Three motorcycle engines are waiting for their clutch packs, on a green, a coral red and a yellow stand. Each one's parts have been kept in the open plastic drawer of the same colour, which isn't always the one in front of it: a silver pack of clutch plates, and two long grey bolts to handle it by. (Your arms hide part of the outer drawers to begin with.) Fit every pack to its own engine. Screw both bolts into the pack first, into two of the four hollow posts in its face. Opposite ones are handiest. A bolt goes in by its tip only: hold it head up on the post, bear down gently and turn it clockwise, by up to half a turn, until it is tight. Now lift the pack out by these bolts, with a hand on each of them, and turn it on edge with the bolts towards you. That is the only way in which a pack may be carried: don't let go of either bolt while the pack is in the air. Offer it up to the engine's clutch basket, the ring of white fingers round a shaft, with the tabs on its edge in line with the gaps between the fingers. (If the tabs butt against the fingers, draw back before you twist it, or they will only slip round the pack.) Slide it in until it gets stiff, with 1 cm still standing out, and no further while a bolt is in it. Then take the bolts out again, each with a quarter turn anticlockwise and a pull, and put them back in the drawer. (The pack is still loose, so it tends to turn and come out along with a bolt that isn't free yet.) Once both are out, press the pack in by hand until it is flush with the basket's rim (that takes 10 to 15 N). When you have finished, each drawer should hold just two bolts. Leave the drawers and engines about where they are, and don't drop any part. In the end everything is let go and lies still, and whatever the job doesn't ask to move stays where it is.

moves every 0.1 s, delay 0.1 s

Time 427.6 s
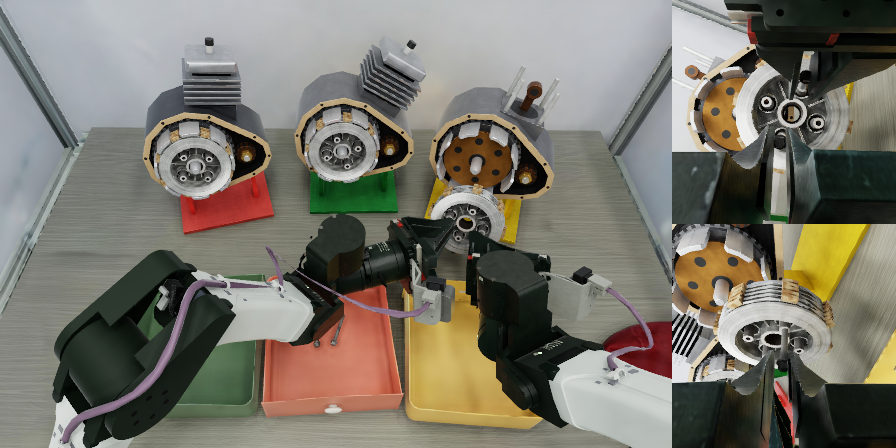C553 R556641348531532589511592463009 L545639351596496529514592464009

R500450520522502508492 L500453522517497490492
R499449517521501508492 L498453519516496490492
R498448515521501508492 L497452517515496490492
R499447514520501507492 L497450515515495490492
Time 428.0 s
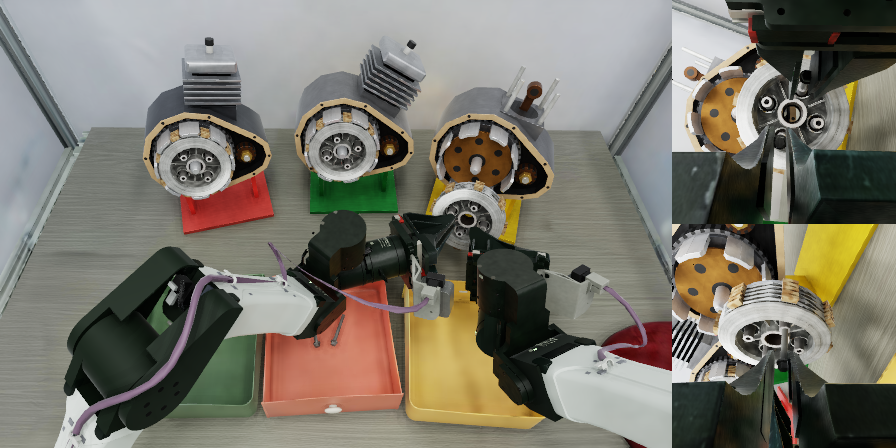C553 R557642350532530590511593465009 L546640353596495527514593465009

R499447513520501508492 L497450515514495490492
R499448513520501508492 L497451514514495491492
R498450512519501508492 L497452514514495491492
R497452511518501508492 L497455513513496491492
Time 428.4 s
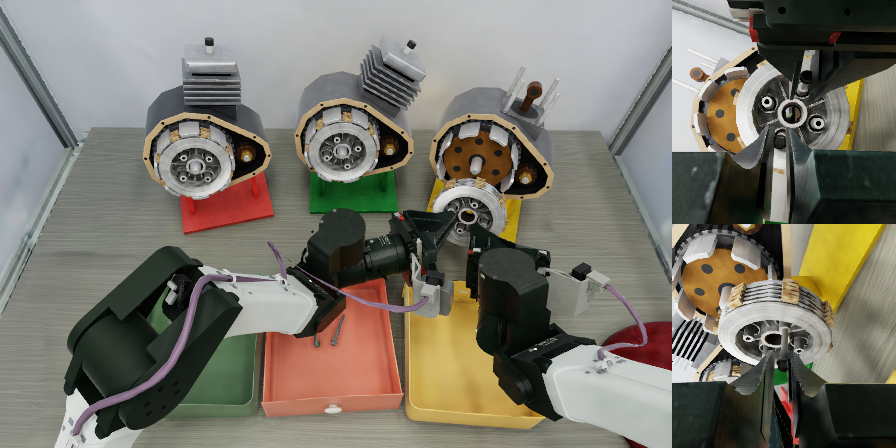C553 R557639351532527591510594469009 L546637354596493527516594469009

R496458509515500506492 L496462511511496492492
R498467506512500505492 L496472507508496494492
R498478503508500504492 L496483504505497496491
R498487501505499503492 L497493503501497498492
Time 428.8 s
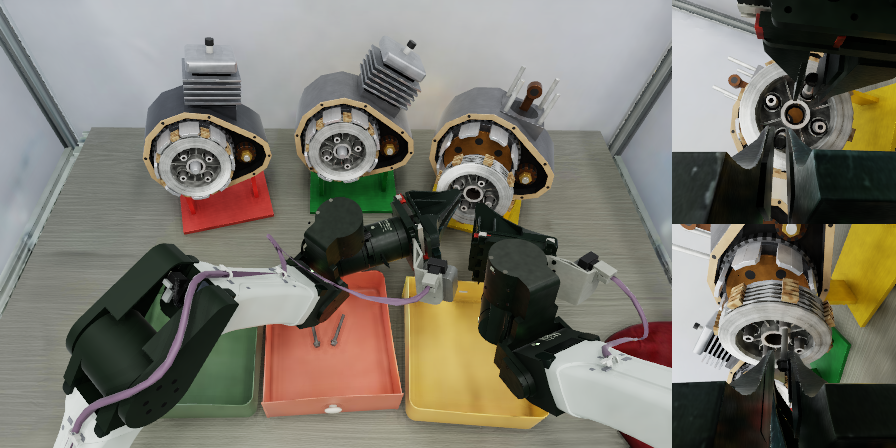C553 R557631353532519593507597478009 L546628356595484528523595477009

R499493501503500502492 L498499503
R499496500 L498502502
R499497500 L498503502498498501492
R499497500 L499504502497499501491
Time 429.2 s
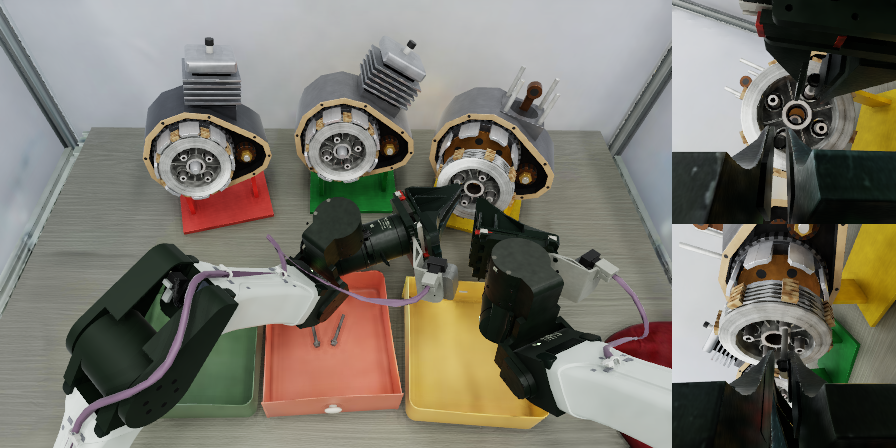C553 R557630354532517593506598480009 L546627356594482528525595480009

R500498500 L499505502497499501492
R500498500 L499504502497499501492
R500498500 L499504502497499501492
R500498500 L499504502497499501491
R500498500 L499504502497499501492
R500498500 L499504502498499501491
L499504502
L499504502
L499504501
R500498501500499499492 L501503500497498500492
R501497503499497497492 L503502499496498498492
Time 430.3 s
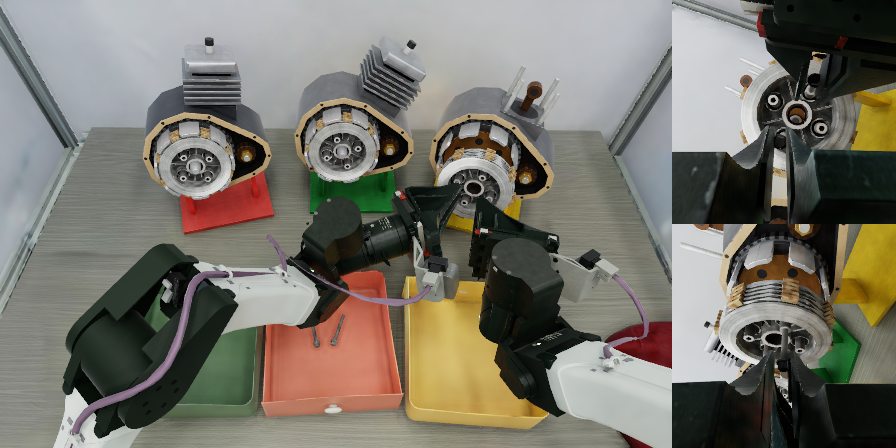C553 R557630354532517593506598481009 L546626357594482529525595479009

R501497504498496495492 L503502500496497496492
R501496505497495493492 L502502501496496494492
R499495506496493492492 L502502502496496493492
R499496506496493491492 L502503502496496492492
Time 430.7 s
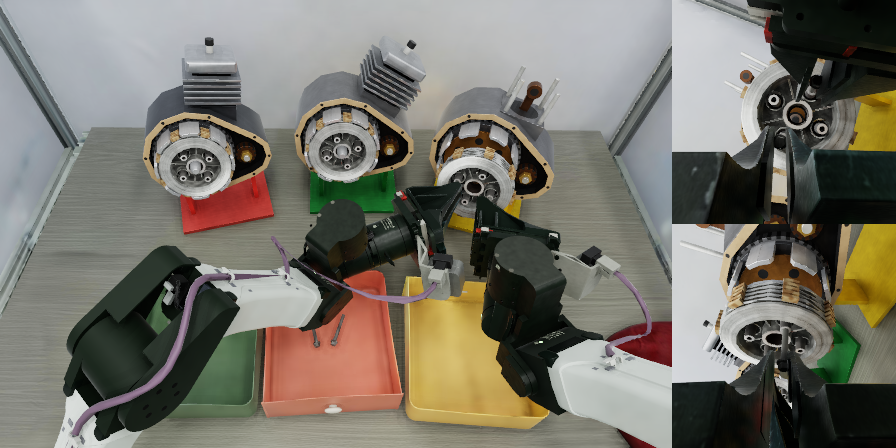C553 R557629355530516594508598480009 L546626357592480534529593477009

R500498506495493490492 L502506502497497492492
R500501505494493490492 L503509501497497492492
R501504505494495491492 L504511501498499494492
R502506504494496492492 L505513502498500496492
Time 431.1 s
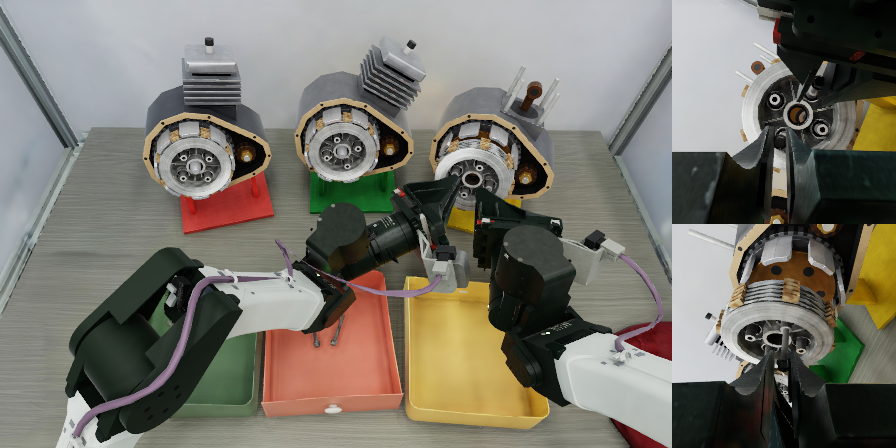C553 R557626356526516595514597480009 L545623359588475540536590476009

R502508502494497493492 L506514500
R502508502495498494492 L506514500
R502509501495498495492 L506515499
R502509501495498495492 L506515499
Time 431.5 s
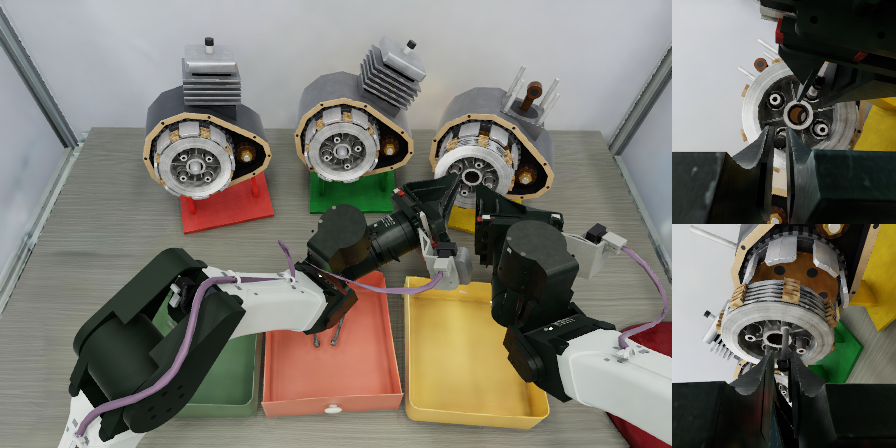C553 R557626357526516595515597480009 L545623359588474540538589475009

R502509501495498495492 L506515499
R502509500495498495492 L506515498
R501509499496499496492 L506514498
R500506499497499498492 L504511497
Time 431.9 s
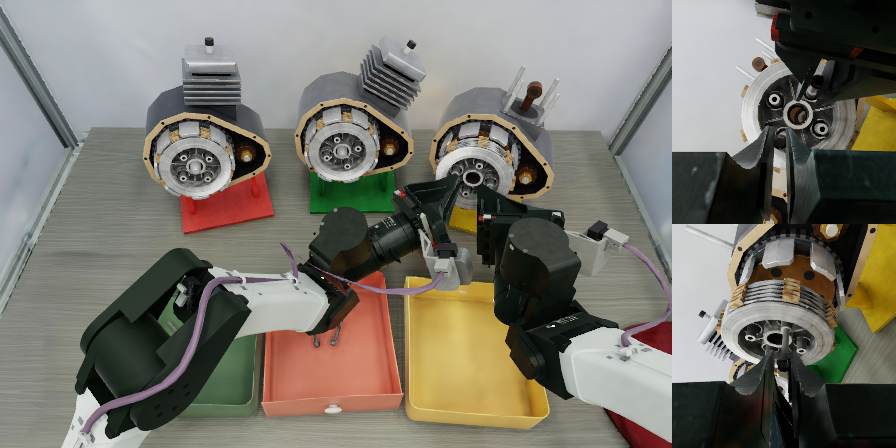C553 R558627357526518595519595477009 L546626359588473540539589474009

R498502499 L502505498
R498499500 L501502498
R498499500 L501501498
R499498500 L501501498
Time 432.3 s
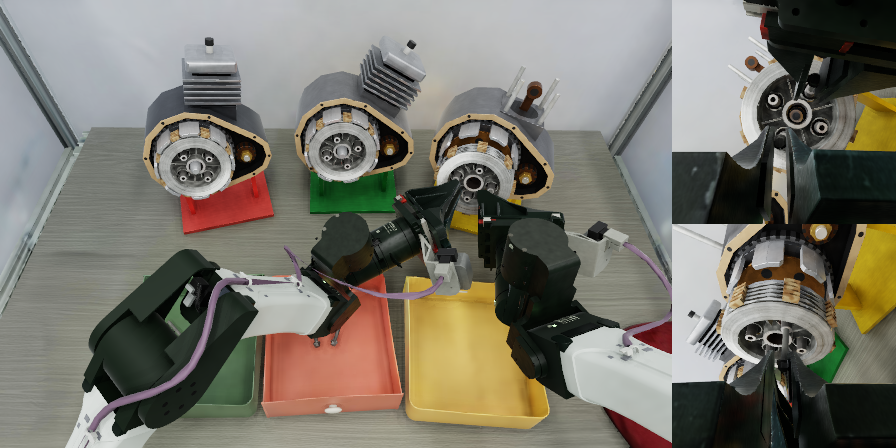C553 R558628357526519595520595475009 L546627359588474540539588474009

L501501498
L501501498
L501501498
L501501498
L501501498
L501501498
L501501498
R500500501502500500492 L499501501502500501492
R500501503504499500492 L498502503504500501492
R500501503504499500492 L498501504504500500492
R500501504504499500492 L499502505
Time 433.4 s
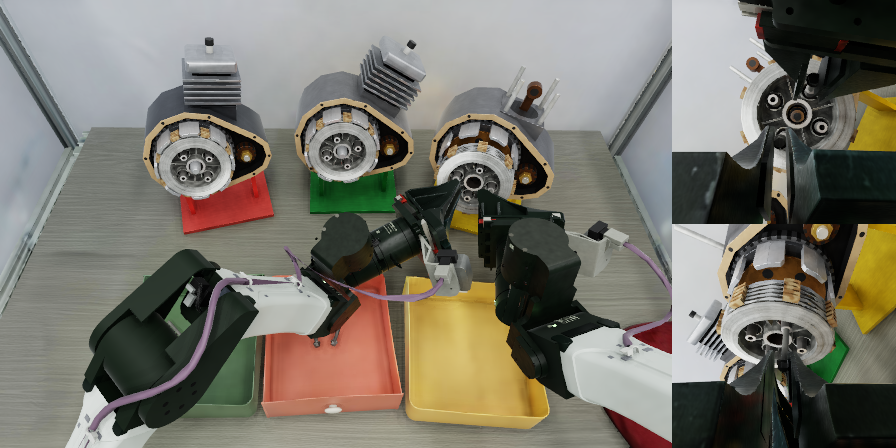C553 R558627357526518595520595476009 L546626359588472539539589477009

R499504504 L500504506
R499507504 L500507506
R499508505 L500508507
R499509505 L499508507
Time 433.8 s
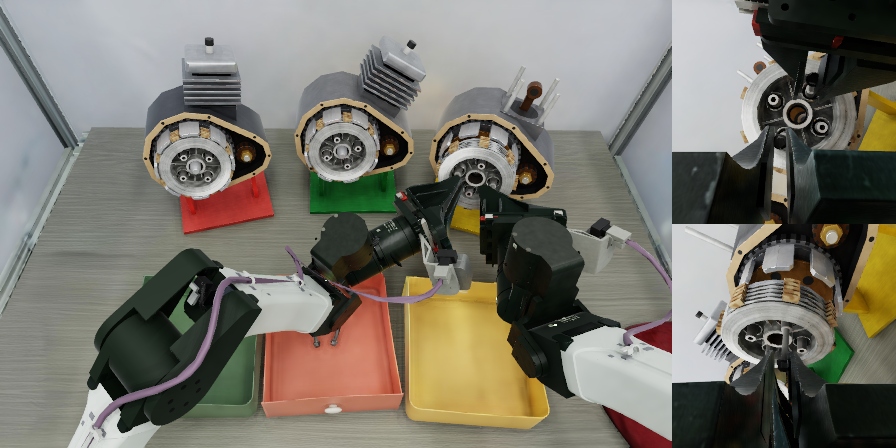C553 R558627358526517595520595478009 L547626360587470538540589479009

R498508504 L499508506
R498507504 L499507505498499502492
R498506503 L499507505
R498507503 L499507505
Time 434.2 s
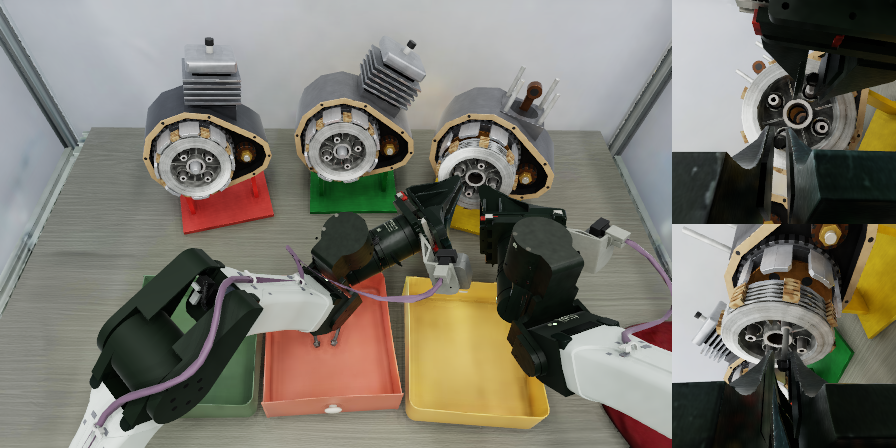C553 R558627358525517595520595478009 L547626360587470538540589479009

R498506503 L499507505
R498506502 L499507504498499502492
R499506502 L499506504497500502492
R499506502 L500506504497500502492
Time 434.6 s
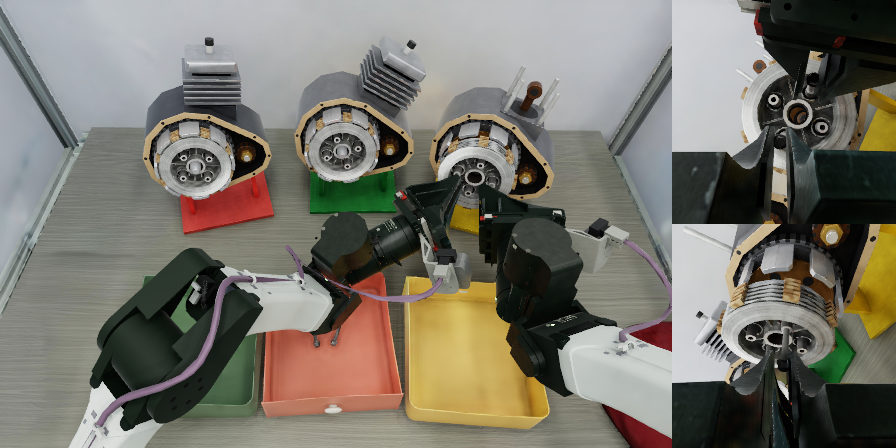C553 R558627358525516596520596479009 L547626360587470538540589479009

R499506502 L500506504497500501492
R499506502 L500506503497499501492
R499506502 L500506503497499501492
R499506502 L500506503497499501492
R499506502 L500506504497499501492
R499506502 L500506504497499501492
R499506502 L500506503497499501492
R497503498 L501503498497500501492
R496499494 L502499493497500501492
R496501494 L501501493497500502492
R498503495498500500492 L501503493497500502492
R497505494 L500504493497500502492
R497506494 L500506493497500502492
R497506494 L500506493497500502492
R497506494 L500506493497500502492
R497505495 L500505493497500502492
R497505495 L500505493497500502492
R496505495 L500504493497500501492
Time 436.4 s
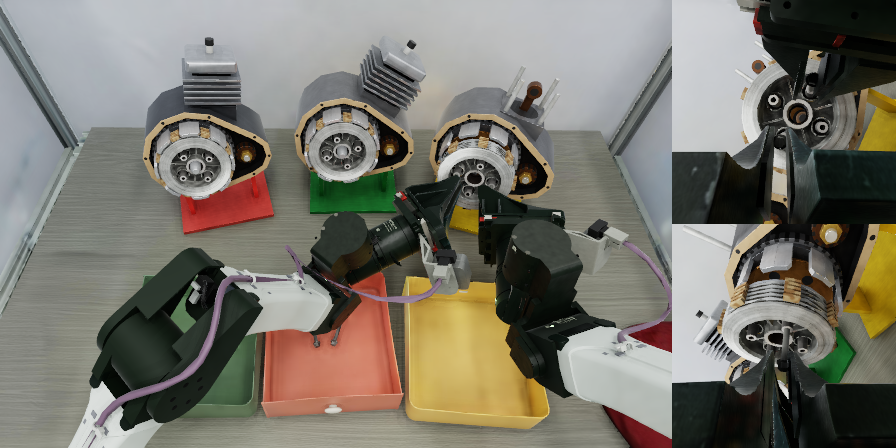C553 R558628358525515596520596479009 L547626360588471538539590479009

R497504495 L500503493497499501492
R497502497 L500501495
R498498499 L500497496
R499494500 L500494498
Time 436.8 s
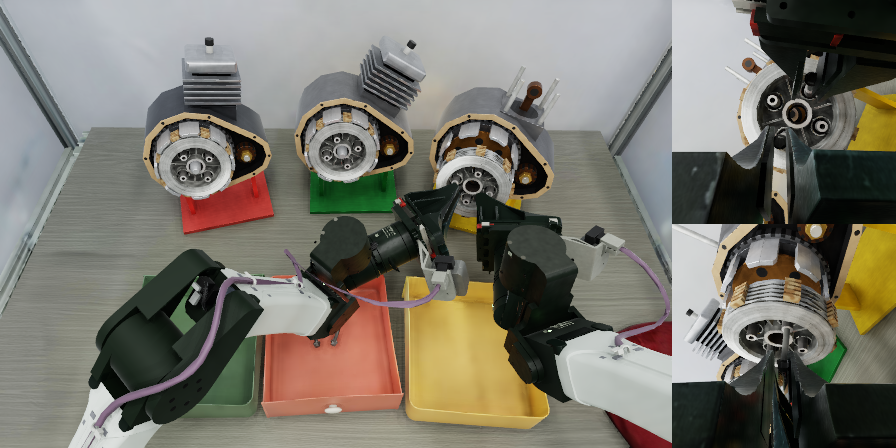C553 R558630357525518595520595477009 L546629359588474538537590477009

R499493500 L501493498
R499494500 L501493499
R500494500 L501493499
R500494500 L501493499
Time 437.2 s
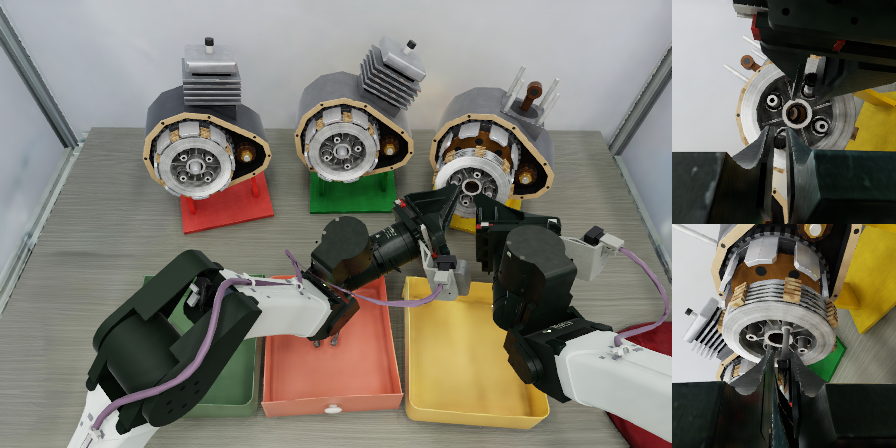C553 R558630357525518595520595477009 L546629359588474540537590477009

R500495501 L501494499
R500496501 L500495499
R500498501 L500497499
R500498501 L500497499
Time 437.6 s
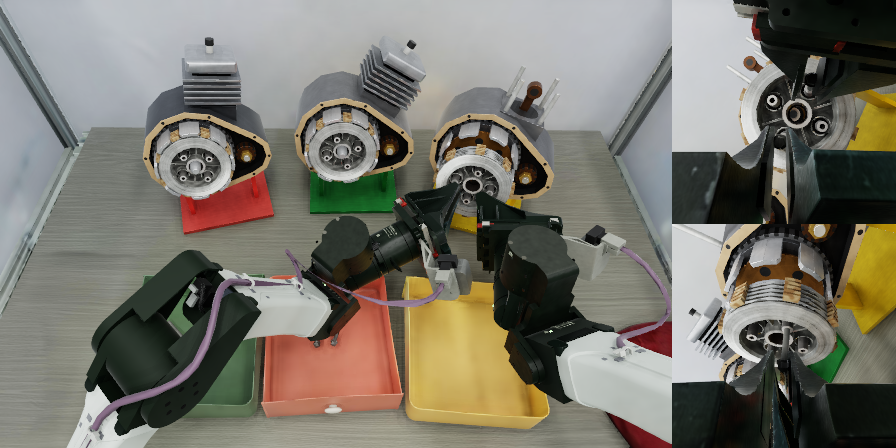C553 R558629357525517595520595478009 L546628359588474540537590477009

R500498501 L500497499
R500498501 L500497499
R500498501 L500497499
R500498501 L500497499
R500498501 L500497500
R499498501 L500497499
R500498501 L500497500
R500498501 L500497499
R501498502502499501492 L499497501502500500492
R502497503503499502492 L498496503503500501492
R502497503503499502492 L498496503503499502492
R502497503503499503492 L498495504503499502492
R503498503503499503492 L498496504503499502492
R503499503503499502492 L499497504502500502492
R503499503 L499498504
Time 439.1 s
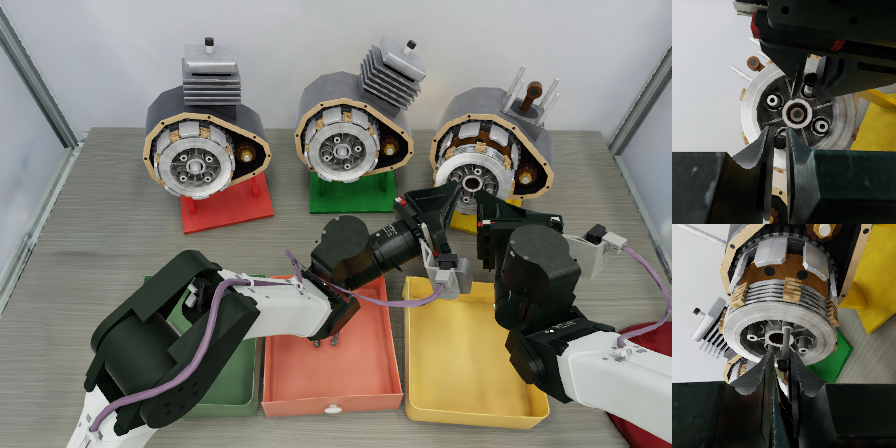C553 R557628357524516596519596479009 L546627359587473540538590478009

R503500502 L499498503
R503501502 L499499503
R503502501 L500500503
R503504501 L500502503
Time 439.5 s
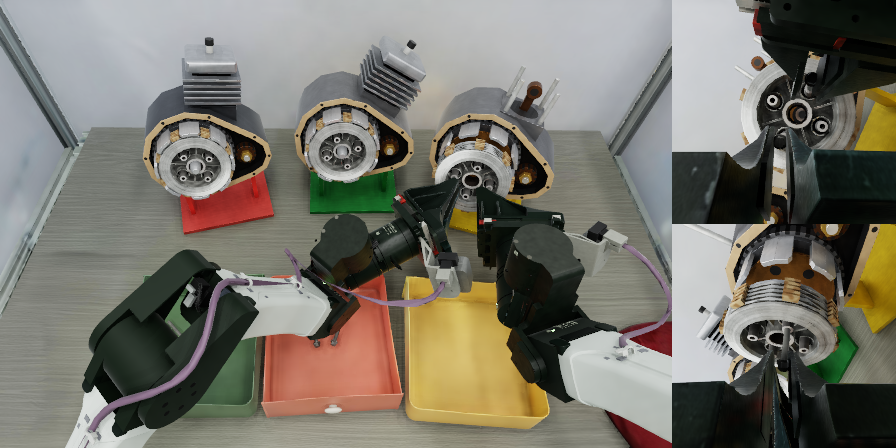C553 R557627357523514596518597481009 L546626359587472541538590480009

R502505500 L501504502
R501506500 L500505502
R501505500 L500505501
R501503500 L500503501
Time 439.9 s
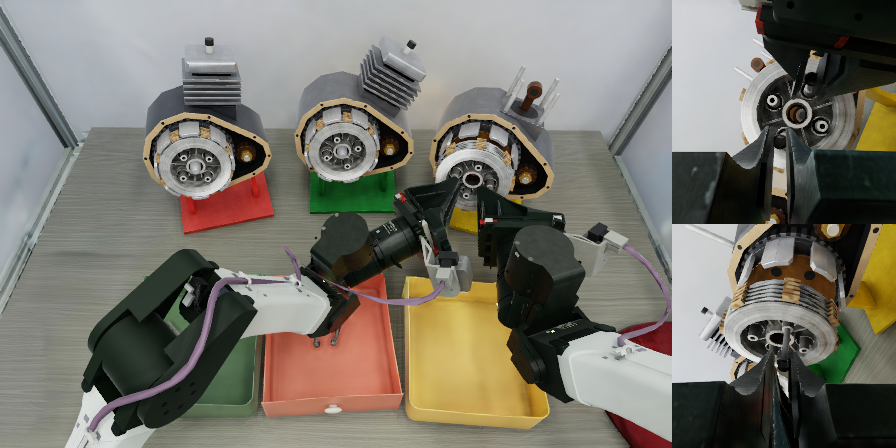C553 R558628357523514596518597482009 L546627359588474540536591479009

hold
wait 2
R499503500500501501492 L500502501501500500492
R498506500 L500504501502500501492
R498506500 L500504501
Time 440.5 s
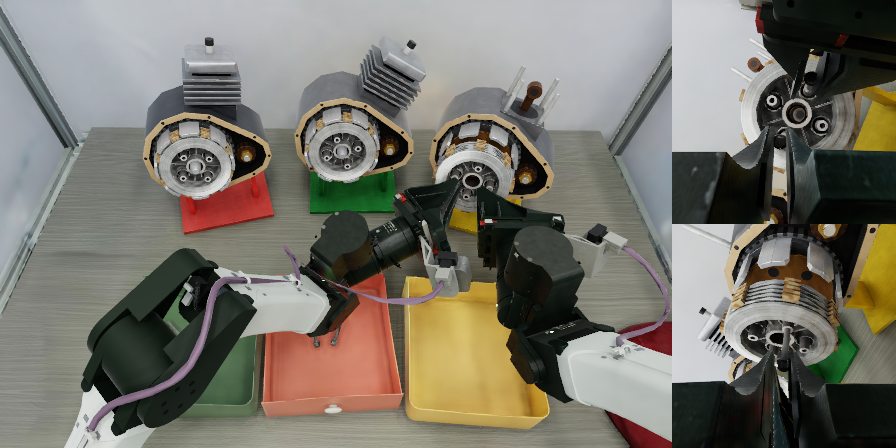C553 R558628358523514596517597482009 L546627359588475539536591479009

R501506500 L501505501
R503505501499502501492 L501504502
R503504502 L502503502
R503505502 L502504503
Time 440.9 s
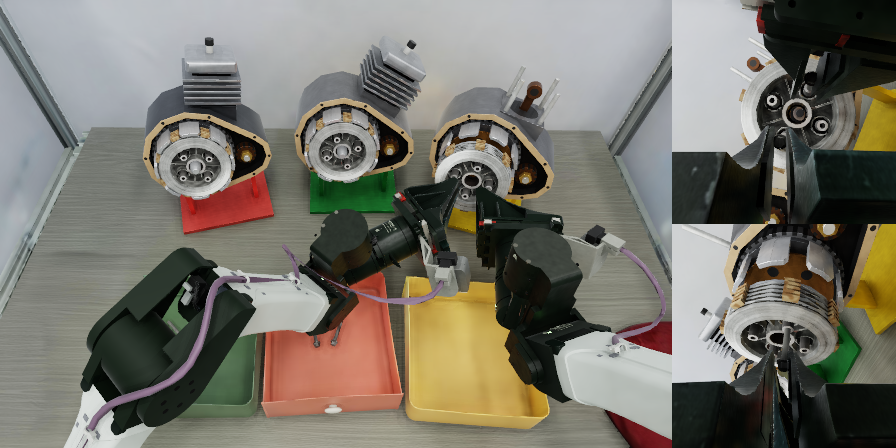C553 R558628358523513597516597483009 L546627360589475539534592480009

R503506502 L502505503
R503506503 L502505503
R503506502 L502506503
R502506502 L501506502
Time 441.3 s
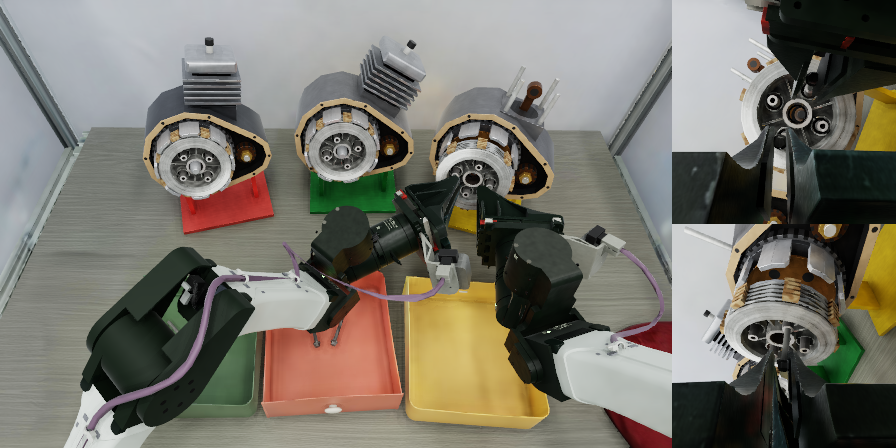C553 R558628358523512597515598484009 L546627360589476539534592480009

R501506501497501498492 L501506502
R501506501497501498492 L500506502
R501506501497501498492 L500506502
R501506501 L500505502
R500504501 L499504501
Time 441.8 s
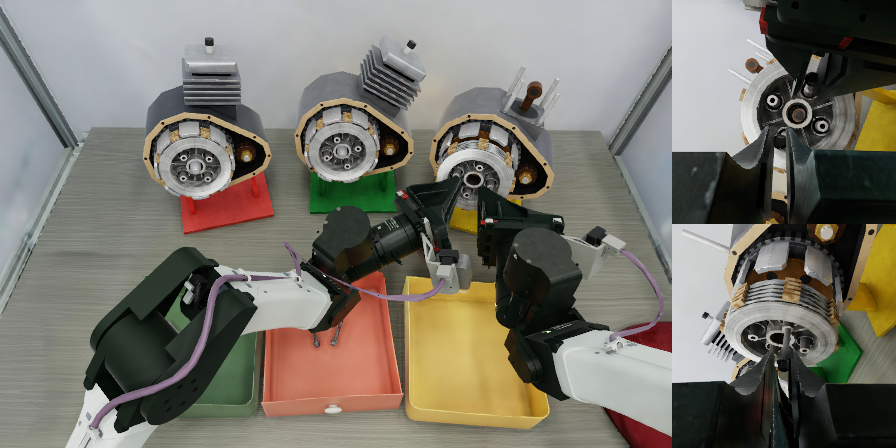C553 R558629359524513596515597483009 L547628361589475538534592480009

R500502501
hold
L498499501
L498498501
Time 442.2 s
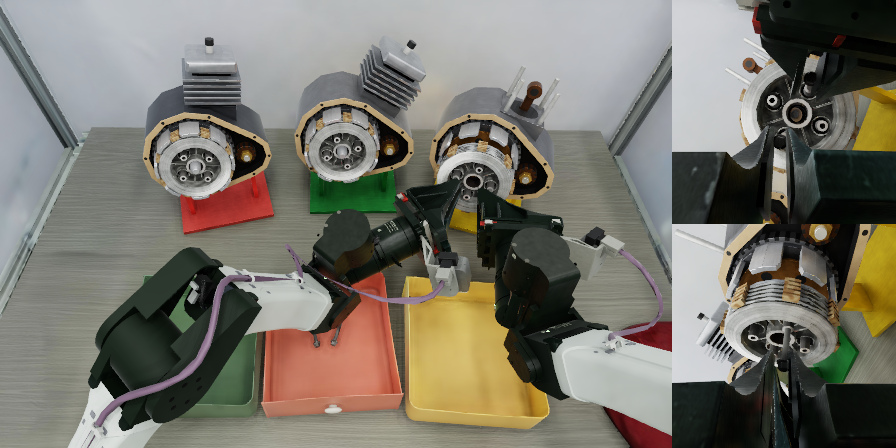C553 R558630359524514596515597482009 L547629361589475538534592480009

L499498501
L499498501
L499498500
hold
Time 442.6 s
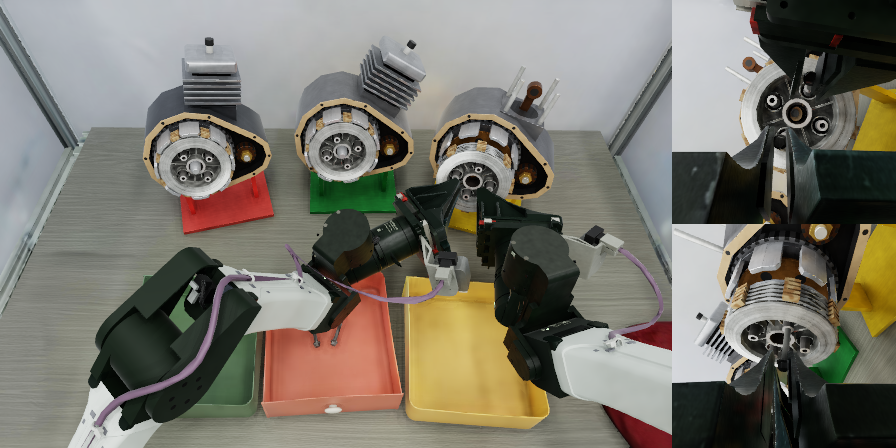C553 R558630359524515596515597481009 L547629361589475538534592480009

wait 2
R501498501 L500497502
R502497503 L501497503
R502498504 L502497504
R503498505 L503497505
R504500505 L503499506
